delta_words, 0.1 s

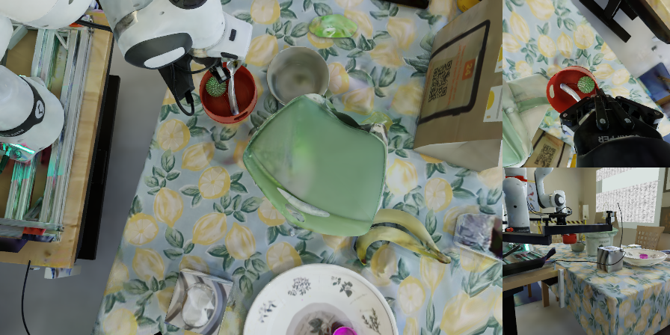R -81 1099 371, 4 100 -2, -51 4 86, 5. Camera 1265, 0 99 14, 100 0 0

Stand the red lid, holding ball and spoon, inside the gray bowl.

R right 83 down 2 away 47 tipaway 1 cw 5 tipleft 3 close 5
